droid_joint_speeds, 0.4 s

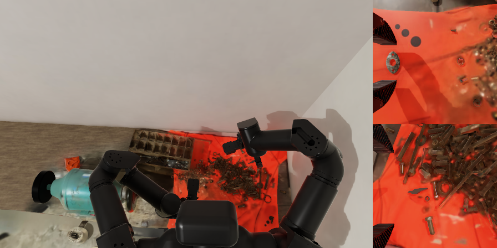R joints -122 -31 147 -111 -43 49 46, 413 -310 91, -7 -34 -94, 99 13 -12, 105. L joints -86 25 -127 -142 149 -26 72, 153 28 32, 0 -1 -100, -15 -99 1, 58. Camera 16 56 1249, 45 -2 -89, -5 -100 0

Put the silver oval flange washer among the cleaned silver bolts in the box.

[0.00, 0.00, 0.00, 0.00, 0.00, 0.00, 0.00, 0.00, -0.03, -0.08, -0.09, 0.04, 0.04, -0.08, -0.10, 0.46]
